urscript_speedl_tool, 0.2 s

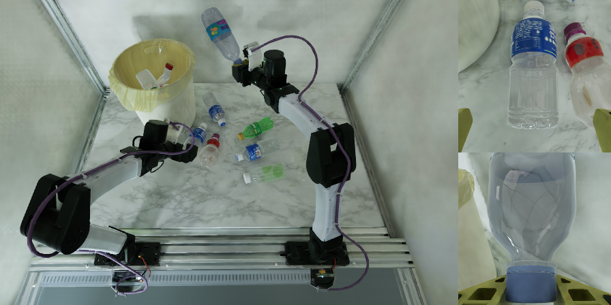R 39 577 694, -59 22 78, 80 5 60, 28. L -165 748 467, 34 71 62, 92 -10 -39, 91. Camera 851, 1 86 51, 100 -1 0

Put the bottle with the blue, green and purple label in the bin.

speedl(in_tool([0.031, -0.192, 0.099, 0.17, -0.02, -0.01]), a=5) # right
rq_move(255) # right
speedl(in_tool([-0.002, 0.000, 0.001, 0.00, 0.00, 0.00]), a=5) # left
rq_move(0) # left
